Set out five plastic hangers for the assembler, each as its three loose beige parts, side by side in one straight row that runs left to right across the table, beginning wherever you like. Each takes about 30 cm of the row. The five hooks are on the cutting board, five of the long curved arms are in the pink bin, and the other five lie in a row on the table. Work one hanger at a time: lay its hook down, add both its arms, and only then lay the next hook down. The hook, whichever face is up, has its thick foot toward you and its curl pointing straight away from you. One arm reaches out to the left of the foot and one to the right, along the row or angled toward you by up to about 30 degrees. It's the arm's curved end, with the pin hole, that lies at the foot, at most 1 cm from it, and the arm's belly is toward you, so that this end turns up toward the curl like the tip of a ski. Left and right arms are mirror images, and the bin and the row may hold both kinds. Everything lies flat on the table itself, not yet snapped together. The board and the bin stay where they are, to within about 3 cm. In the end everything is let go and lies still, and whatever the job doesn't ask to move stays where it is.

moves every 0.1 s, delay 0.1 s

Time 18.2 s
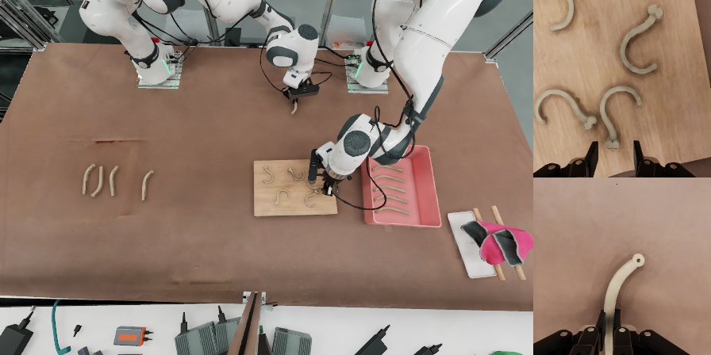C572 R538732420500600500402500479012e435605432 L562726314499600500521500598041e613589397

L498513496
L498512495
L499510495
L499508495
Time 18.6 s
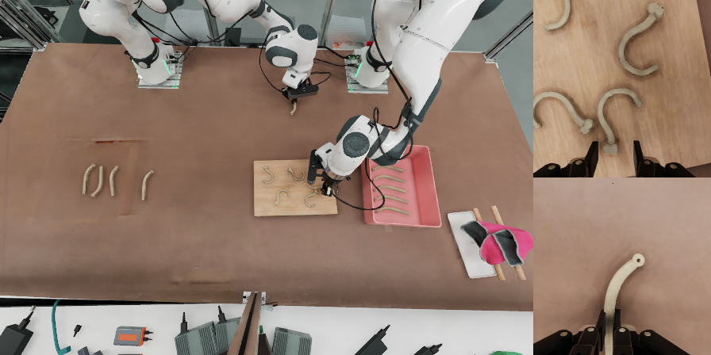C572 R537732420500600500402500479012e434605432 L562727314499600501521499598041e613590396

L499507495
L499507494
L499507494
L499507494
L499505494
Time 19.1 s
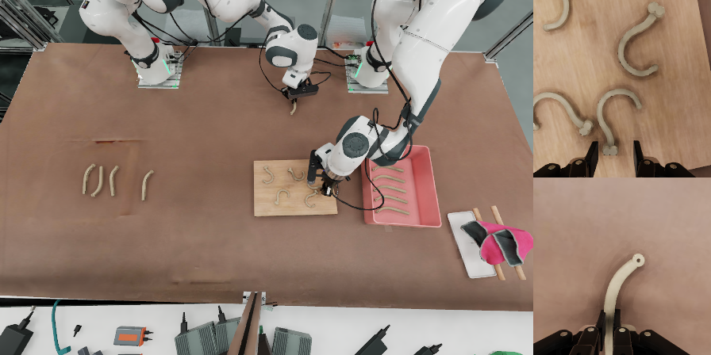C572 R537732420500600500402500479012e434605432 L562728314499600501521499598041e613591396

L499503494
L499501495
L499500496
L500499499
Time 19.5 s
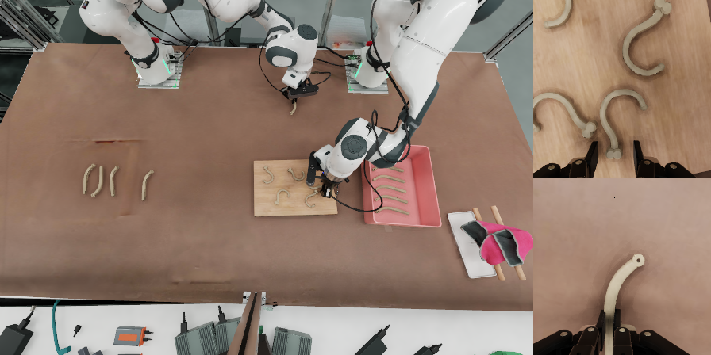C572 R537732420500600500402500479012e434605432 L561730313499600500521500598041e612592395

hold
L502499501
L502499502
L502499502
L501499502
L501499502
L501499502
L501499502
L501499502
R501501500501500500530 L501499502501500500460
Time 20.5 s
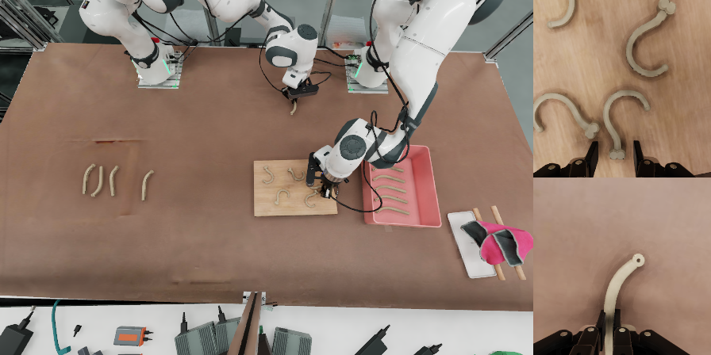C572 R537732420500600500402500479012e434605432 L561730312500600500520500598041e612592395

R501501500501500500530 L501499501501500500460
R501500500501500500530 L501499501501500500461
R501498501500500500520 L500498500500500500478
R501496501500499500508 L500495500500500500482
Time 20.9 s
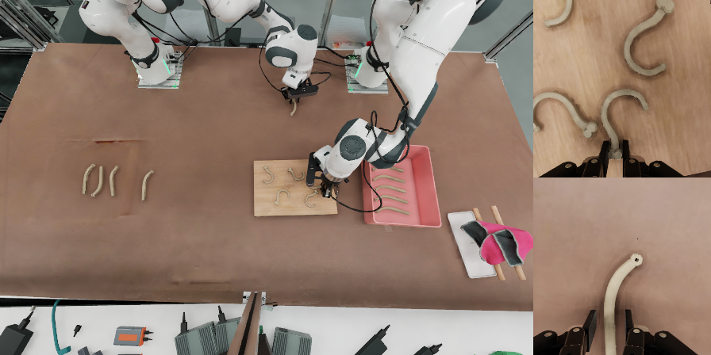C572 R537732420500600500402500479038e434605431 L562730313500600500520500598017e612592395

R501493501 L500493500500500500482
R497487499500501500500 L502486501500499500482
R493481496500503501500 L504480503500498500490
R482476490500507501500 L511473510500493500490
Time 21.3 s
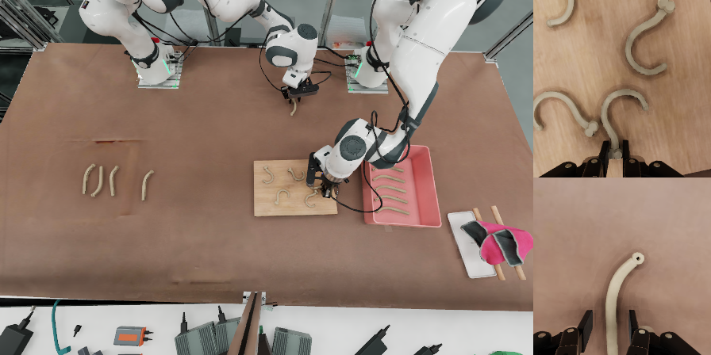C572 R537731420501600500402501479041e434604431 L562729312500600500520500598017e612592395

R471472487501511501500 L518469516500488501490
R459475484501515502494 L527468524500483501490
R452479483502518501494 L533469532501481502490
R450485483502520501494 L537469537501479502490
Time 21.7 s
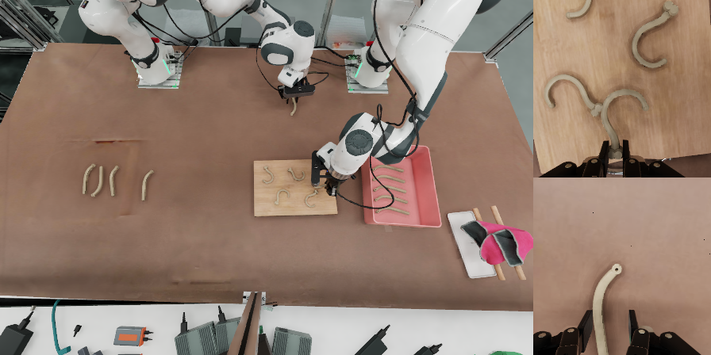C572 R532725415500600499401500489038e430599431 L566722313501600499509500600017e614587399

R449491482502520500500 L539470538501478502490
R449494481501521500500 L539470538500478501490
R450494481501521500500 L538471537500477501490
R451494481501521500500 L537471537500477501490
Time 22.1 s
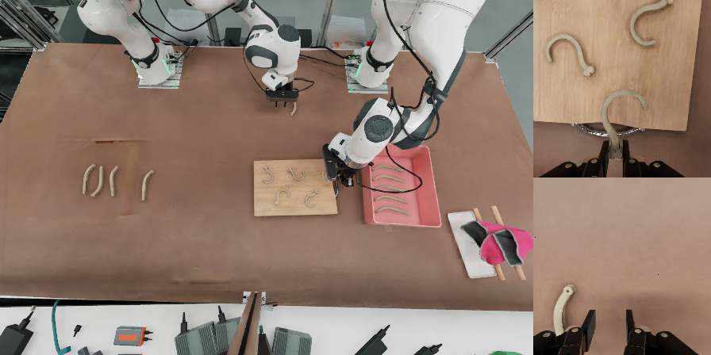C572 R519724408500600499400500508035e422591430 L576715320501600500488500599017e618579408

R452492481501521499500 L537471537500477502490
R453492481501521499500 L538472537500477502490
R453491481501522499500 L538473537500477502490
R454491481501522499500 L539477537499477501490
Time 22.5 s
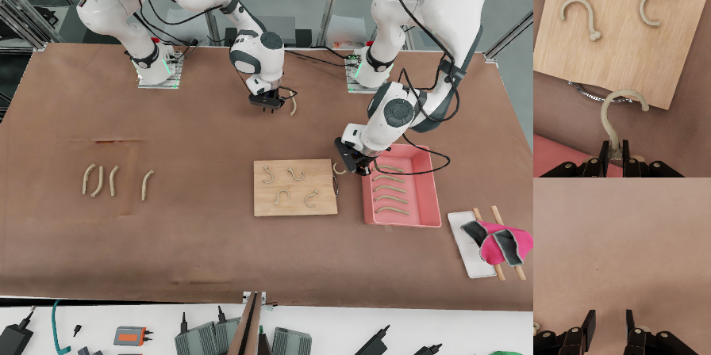C572 R505725401499600500404499528035e416585430 L586708328501600501466500594017e621572418

R455491480501522499500 L539481538499476501490
R455491480500521499500 L540486539499475502490
R456491480500521499500 L540490539499474502490
R456491480500521498500 L541493538499474502490
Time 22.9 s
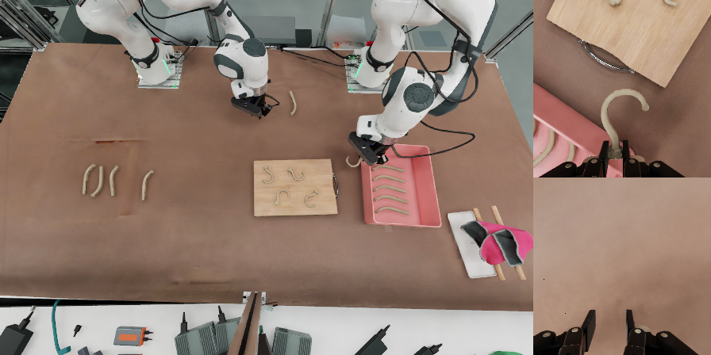C572 R492725394498600500412499547035e410581430 L597703336502600501445500584017e624568428

R457490480501522498500 L540494537498474502490
R457490480501522498500 L539495536498474502490
R457490479501522498500 L538495535497474502490
R458490479500521498500 L538495534497474502490
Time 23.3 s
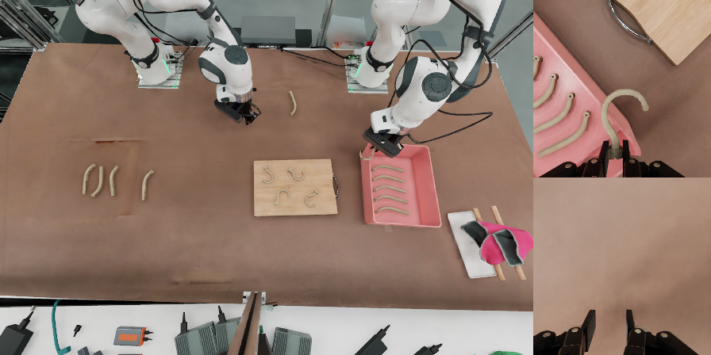C572 R478725387498600500423499564035e405578430 L610703345502600503426500567017e626565437

R459490479500521498500 L537495533496474502490
R459490479500521498500 L537496533496474502490
R460490479500522498500 L537496532495474502490
R460490479500522498500 L537496532495474502490
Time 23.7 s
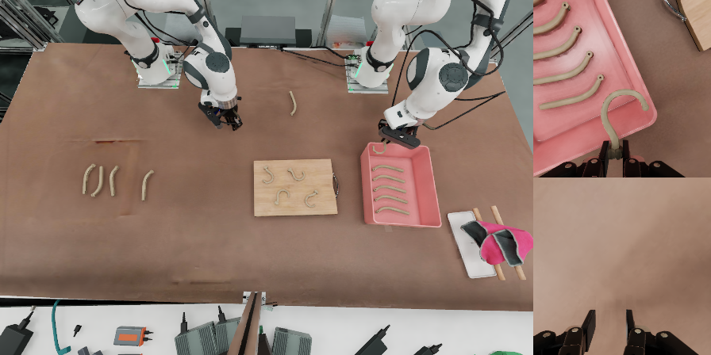C572 R465725381498600500437499578035e400575430 L621703353502600504411500546017e628564445

R460490479500522498500 L537496532495474502490
R461490478500521498500 L537495532495474502490
R461489478500521498500 L537495531495474502490
R461489478500521498500 L536495531495474502490
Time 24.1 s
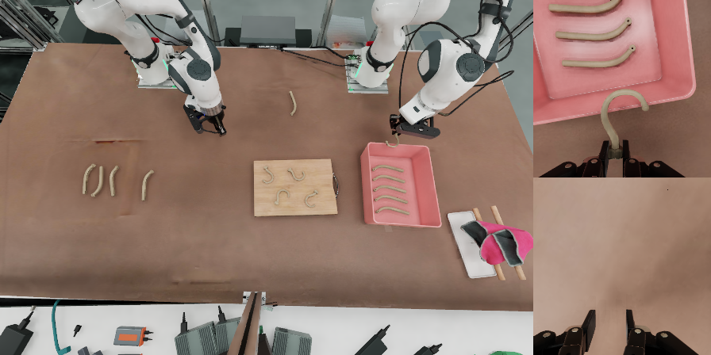C572 R452725374498600500454499589035e396574430 L633703362502600504403501522017e629564453

R461489478500522497500 L536496531495474501490
R462490477500522497500 L532504529495476501490
R462490477499521497500 L529512527495478501490
R462490477499521498500 L520525519495485501490
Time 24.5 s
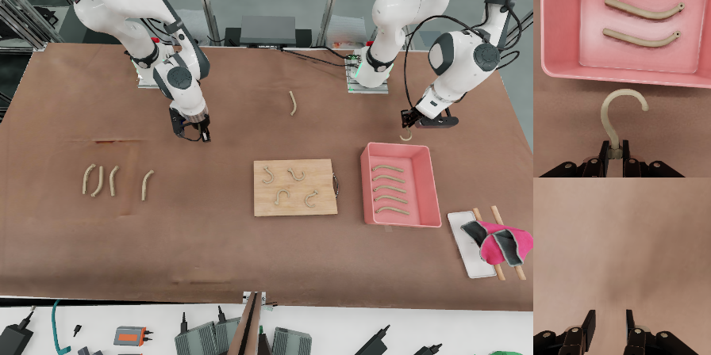C572 R439725367498600501473499596035e392572429 L644703370501600504400501498017e628564459

R462490477499521498500 L512535512495490501490
R463490477499522498500 L506543507496494501490
R463490476499522497500 L503550504498495501490
R463490476499522497500 L503552502499496501490
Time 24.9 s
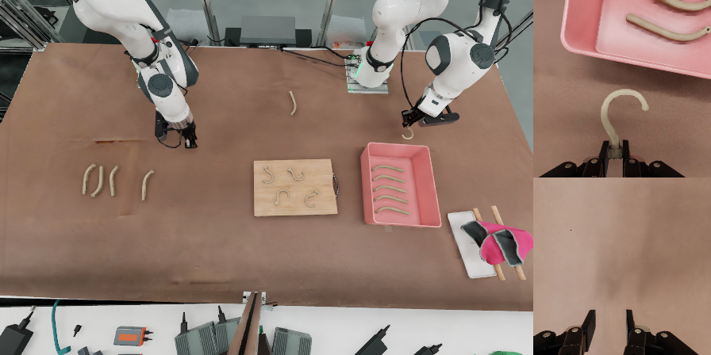C572 R426725360497600500493499600035e388572428 L648711374501600501401501488017e629564456

R463490476499521497500 L504551501499496501490
R463490475499521497500 L504545500499497501490
R463490475499521497500 L504539500499497501490
R463490474499521498500 L504530499499497501490
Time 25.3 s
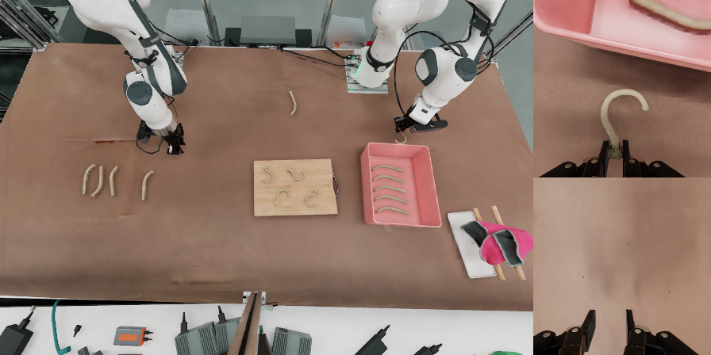C572 R413725354498600501513500599035e385572427 L648724375500600501401501487017e632565442

R463490473499521498500 L505523497499497500490
R464490471499522498500 L505516495498497500490
R465491469499522497500 L505512495498498500490
R465491467499521498500 L505508495
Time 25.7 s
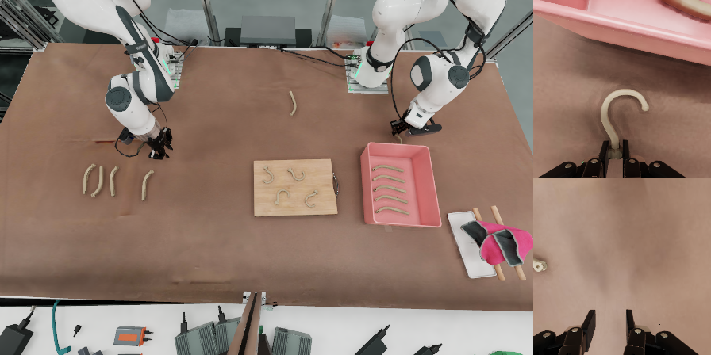C572 R400724349498600500532500595035e382572425 L648730376500600502401500486017e634566433

R464493466500521498500 L505506496
R464495466500521499500 L505504496
R463497466501521499500 L505504496
R463499465501521499500 L505504497
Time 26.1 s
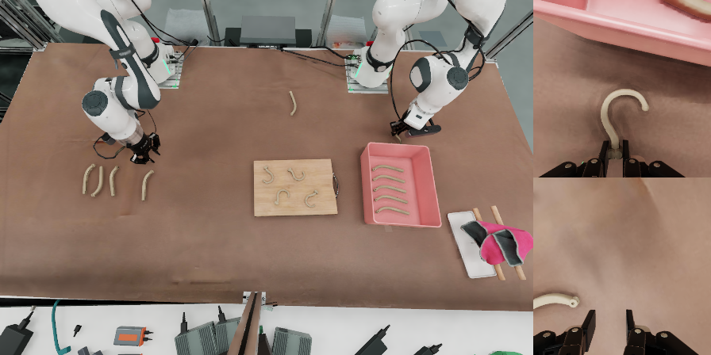C572 R387722342499600499551501586035e379572424 L648730376500600502401500486017e635567431

R463500464502521499500 L505504497
R462501463502521499500 L504504498
R462501463502521499500 L503504499
R461501462501521499500 L501502500
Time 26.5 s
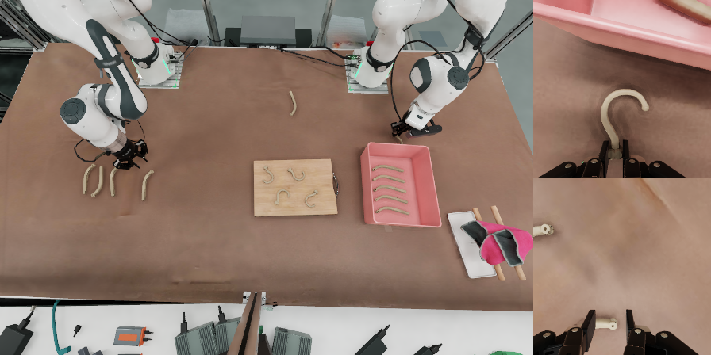C572 R375722335499600499567501574035e378574420 L649731375500600500401500484017e635567431

R461501463501521499500
R461500463501521499500
R461500463501520499500
R463501463501520499500
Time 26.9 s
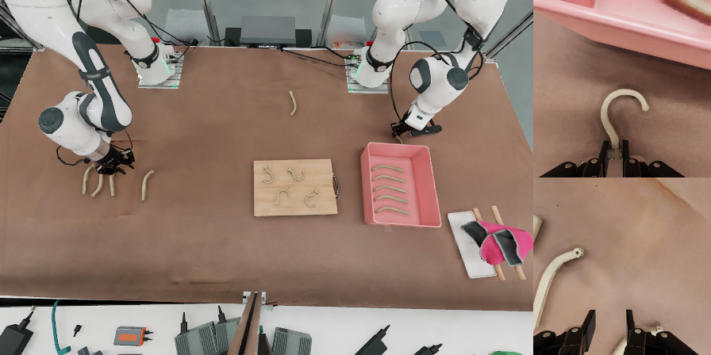C572 R362722329499600499581501559035e376577415 L649732375500600500401500484017e635567429

R466502464501518499500
R474503468501515499500
R480505471501512499500
R485507474501510499500
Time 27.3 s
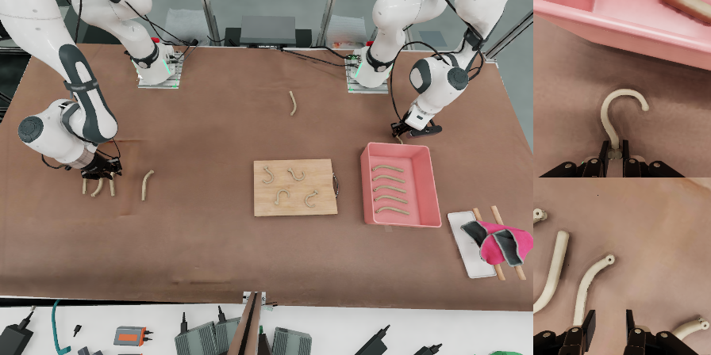C572 R351723323499600500590501544035e375580410 L650732375500600500401500484017e635567429

R488507477500508499500
R489506478500507499500
R492504480500506499500
R493502481500505499500
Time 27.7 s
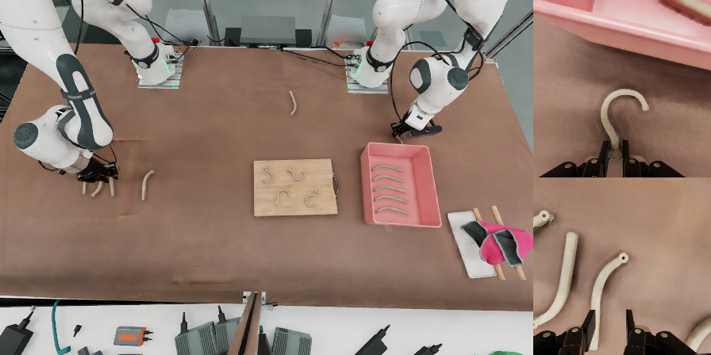C572 R347725320499600500593501537035e375583406 L650732375500600500401500484017e635567429

R494502481500505499500
R494502481500504498500
R494502481500504498500
R495502482500504498500
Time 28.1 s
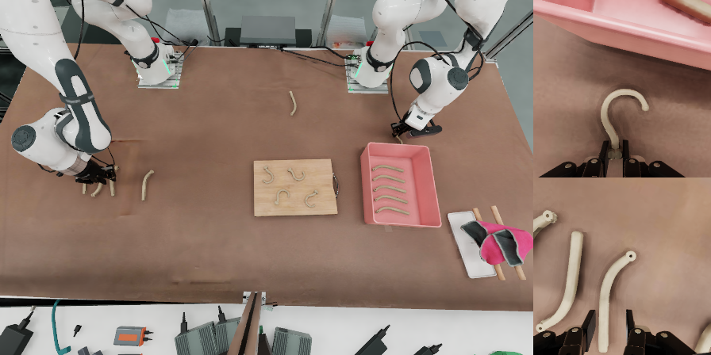C572 R344727319499600500594501533035e374584405 L650732375500600500401500484018e635567429

R498501484500503499500
R501500485
R503499485
R503498485
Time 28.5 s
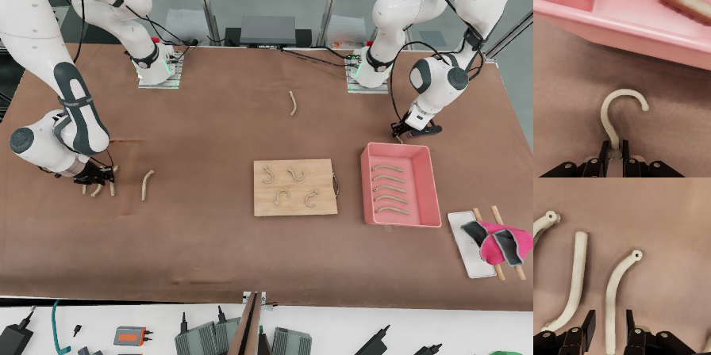C572 R343728318499600500595501531035e374585404 L650732375500600500401500484017e635567429

R503498486
R502498487
R501499491
R500500495
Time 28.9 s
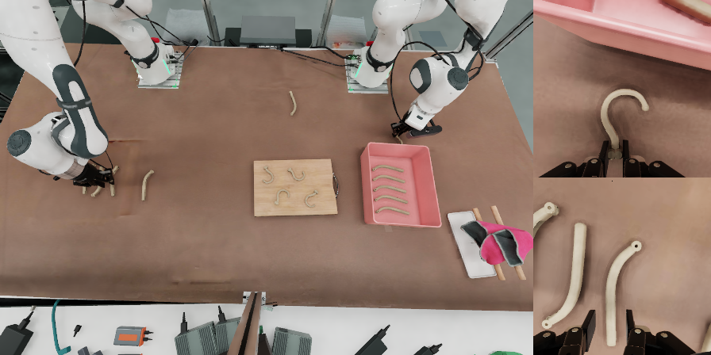C572 R343727315500600500595500530035e374586403 L650732375500600500401500484017e635567429

hold
hold
R500499502
R500499502
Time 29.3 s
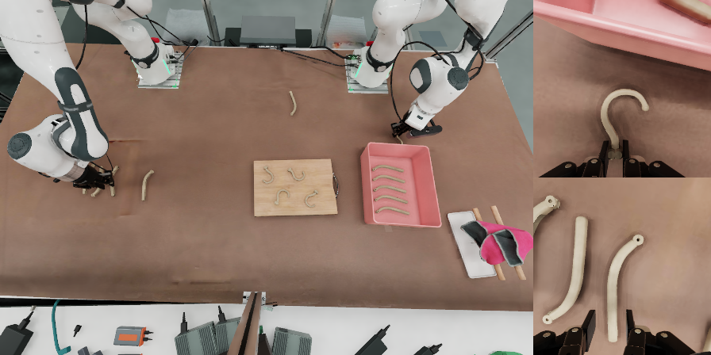C572 R343727314499600500595501530035e375587401 L650732374500600500401500484017e635567430

R500499502
R500499502
R501499502
R501499502
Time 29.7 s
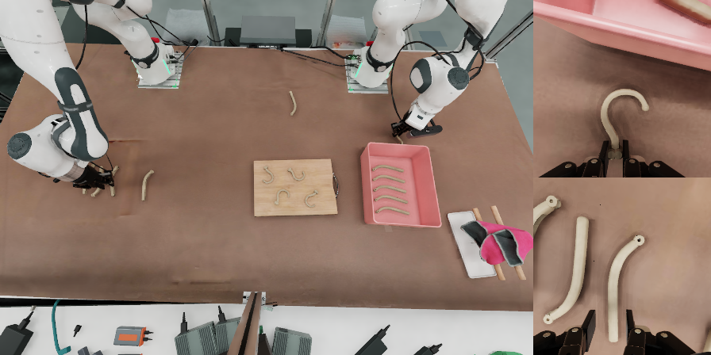C572 R343727314499600500595501530035e375587401 L650731375500600500401500484017e635567430

R501499502
R501499502
R501499502 L499501501500500500530
R501499502 L499501501500500500530
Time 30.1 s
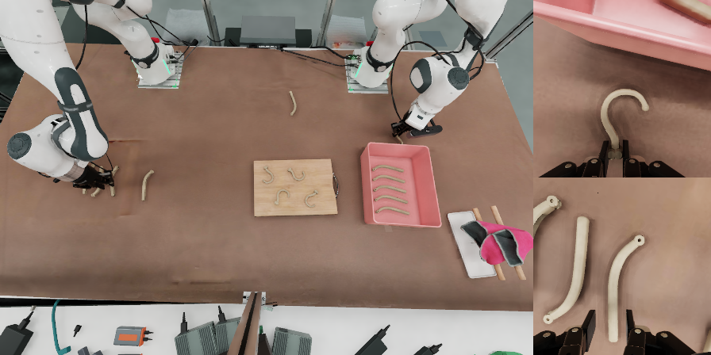C572 R343727314499600500595501530035e375587401 L650731375500600500401500484017e635567430

R501499502 L499499501500500500530
R501499502 L500498501500500500519
R501499502 L500495500500500500506
R501499502 L500492500
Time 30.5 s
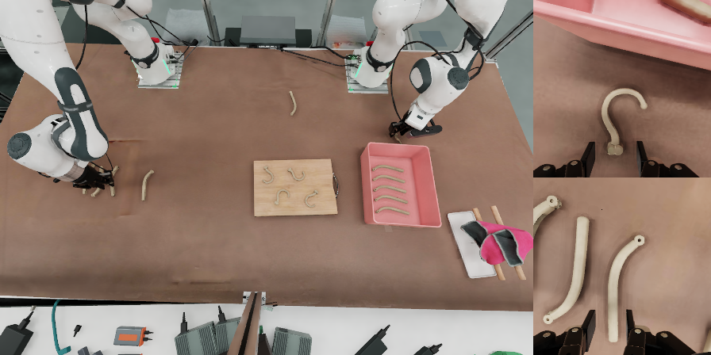C572 R343727314499600500595501530035e375587401 L649731375500600500401500484047e635567430

R501499502 L496487499
R501498501 L492483498
R501498501 L482479497
R501498500 L474476496
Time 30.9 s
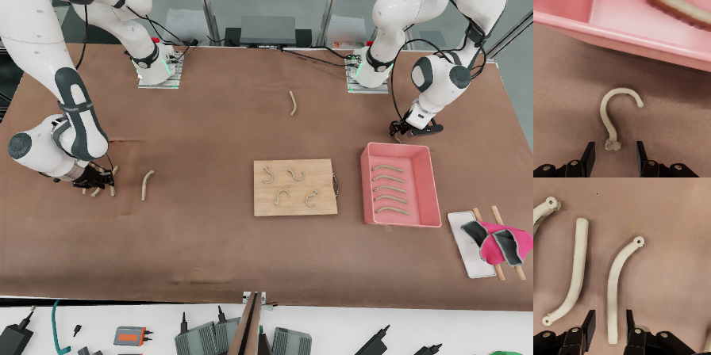C572 R343728314499600500595501530035e375587402 L648728374500600501401500485047e634566434

R501498500 L464479495499497500488
R501498500 L458483495499497499488
L455490496499497499489
L455496498500497499500
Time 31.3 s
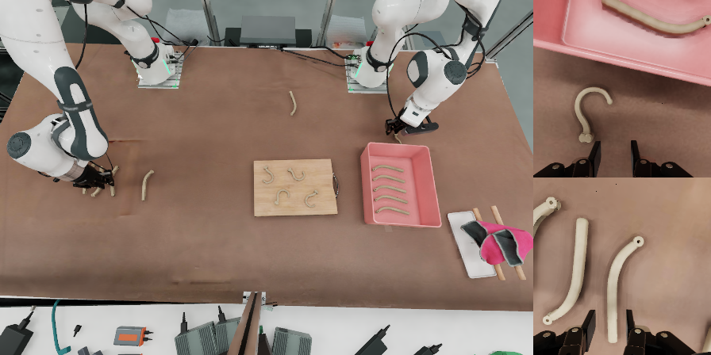C572 R343727314500600500595500530035e375587402 L638723373500600500401500485035e630565441

L455499499500497500500
L455501500500497500500
L455500501500497500500
L455500501500497500500
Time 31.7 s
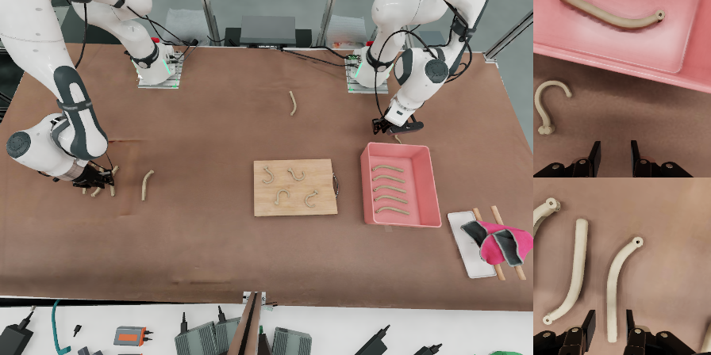C572 R343727314500600500595500530035e375587402 L624722373500600500401500485035e627564443

L454500502500497500500
L454500502500497500500
L453500503499497500500
L452499503499497500500
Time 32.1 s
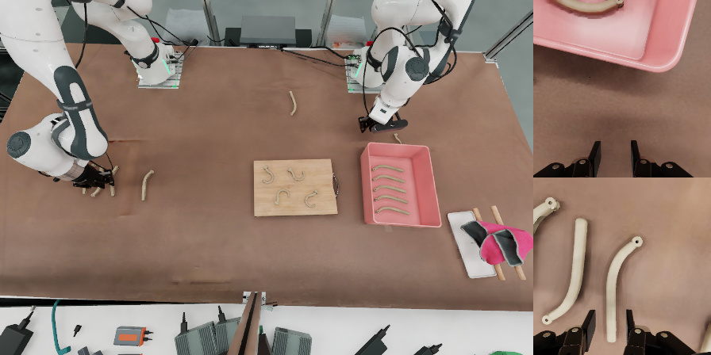C572 R344727314500600500595500530035e375587402 L611722376500600501401500484035e624564444

L452499504499497500500
L451499504499497500500
L451500506500496500500
L451501507500496501500
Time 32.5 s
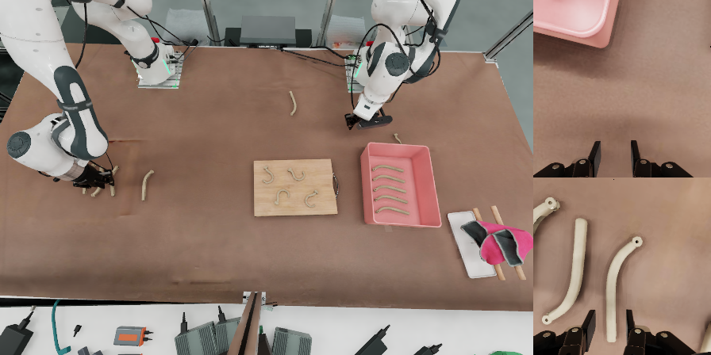C572 R344727314500600500595500530035e375587402 L597722379501600500401501483035e622564445

L451501509500497501500
L451502511501497501500
L450503514501497501500
L450504516501497501500
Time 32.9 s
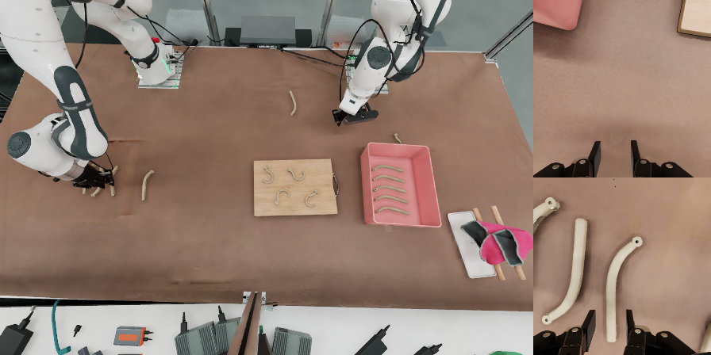C572 R344727314500600500595500530035e375587402 L585721384501600499402501482035e619565447

L449505518502497501500
L449505519502497501500
L449506521503497501500
L449507522503497501500
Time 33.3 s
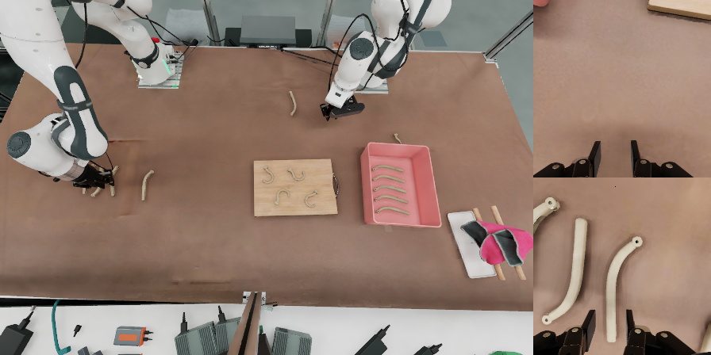C572 R344727314500600500595500530035e375587402 L574720390501600498402501481035e618565448

L450508524503498501500
L451508526503498501500
L452508527503498501500
L452508528503498501500
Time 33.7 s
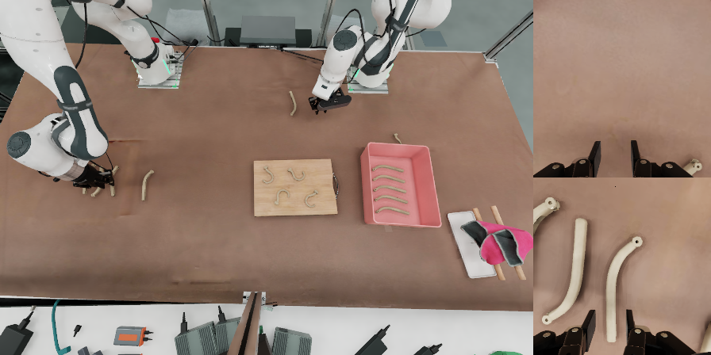C572 R344727314500600500595500530035e375587402 L562720398501600498402501479035e616565449

L453508530503498501500
L453508532503498501500
L455510532503498501500
L458511531503498501500
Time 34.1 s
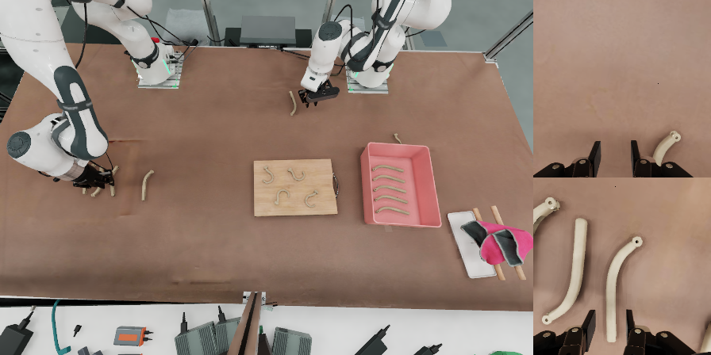C572 R344727314500600500595500530035e375587402 L553720407501600497402501479035e614565448

L464511525503498502500
L468513521504499502500
L471514517503499502500
L472514515503498502500
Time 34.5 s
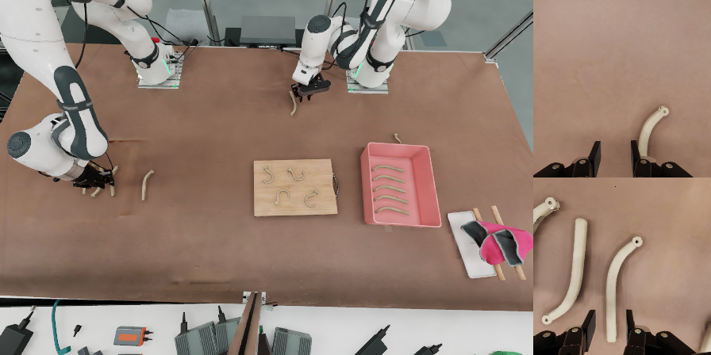C572 R344727314500600500595500530035e375587402 L547721415502600497402502478035e612566447

L473514514503498503500
L474513511504498503500
L476512509503499504500
L477512507503499504500
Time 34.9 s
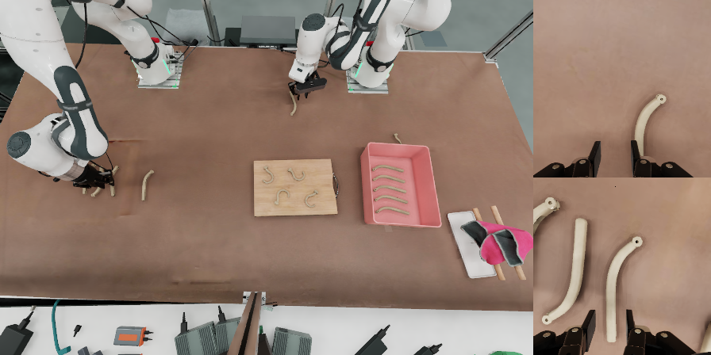C572 R344727314500600500595500530035e375587402 L544723419503600497402503478035e610567444

L477512507503498504500
L477512508503498503500
L478512507503498503500
L479511505503498503500
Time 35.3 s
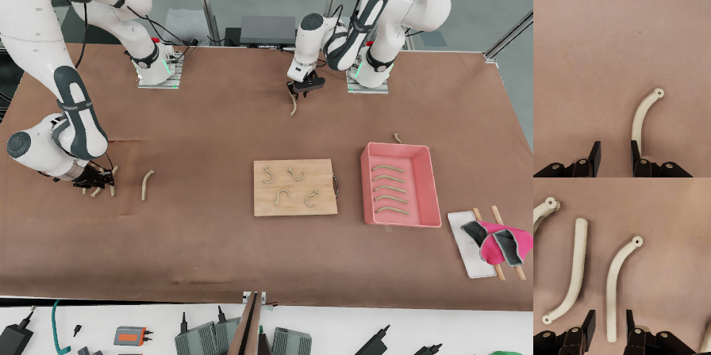C572 R343727314500600500595500530035e375587402 L543724420503600497402502478035e609567443

L480510503503498503500
L481509502503499503500
L482509501503499503500
L483509501503499503500
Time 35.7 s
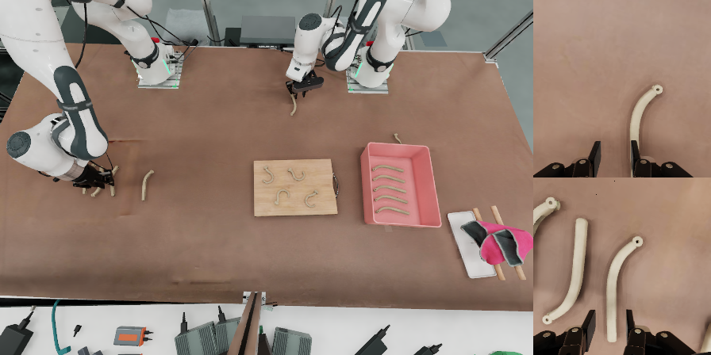C572 R343727314500600500595500530035e375587402 L542724421503600498403502478035e608568441

L485509502503499503500
L491510505503499502500
L496509506503499500500
L500506506
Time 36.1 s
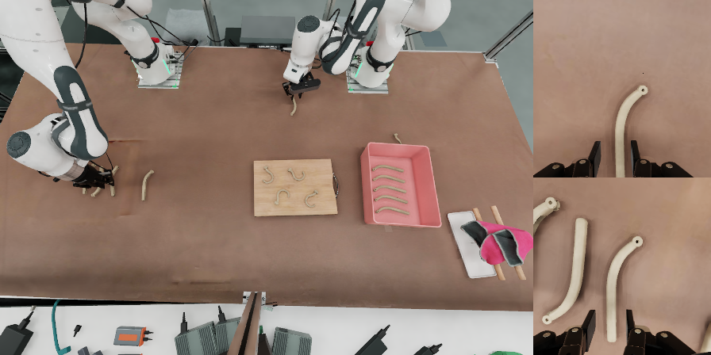C572 R343727314500600500595500530035e375587402 L538725420500600499403500477035e607569438

L501502503
L502498500
L502497499
L502496498
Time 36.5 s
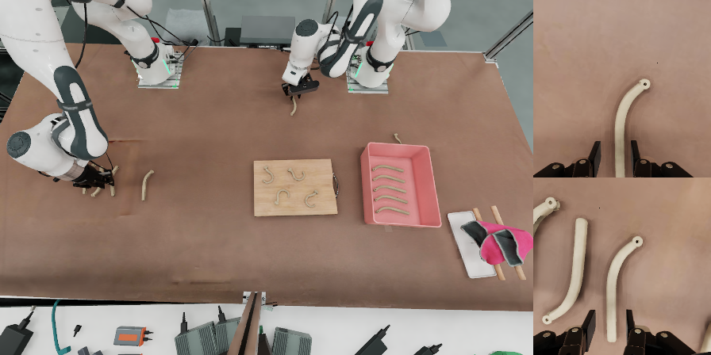C572 R343727314500600500595500530035e375587402 L537727422500600501403501476035e605570435

L502496498
L503496498
L503496498
L503496498
L503496498
L503497498
L503497499
L504499500
L505500501
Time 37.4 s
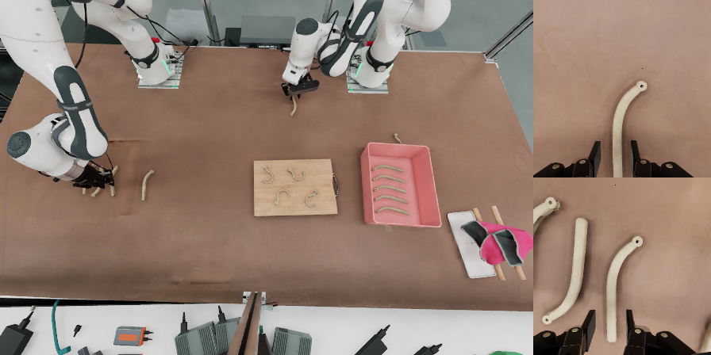C572 R343727314500600500595500530035e375587402 L537726421500600500403500476035e606570436

L505501502
L503501502
L501500502
hold
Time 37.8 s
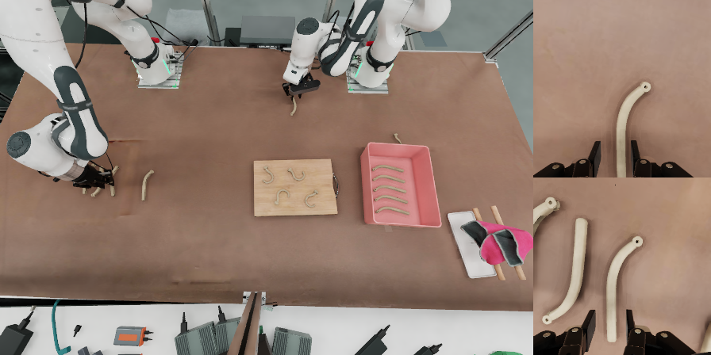C572 R343727314500600500595500530035e375587402 L538727421500600500403500476035e606569436

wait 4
L498504498
L496507497500498500500
L495510497
L495513496501498501500
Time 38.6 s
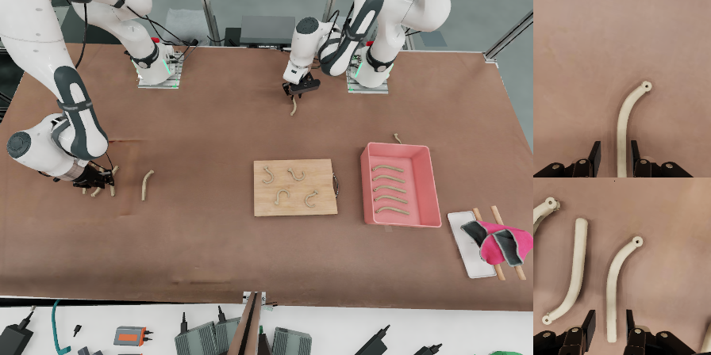C572 R343727314500600500595500530035e375587402 L538727421501600499403501475035e606569436

L494513497
L493515499
L492518500
L491519502503501502500
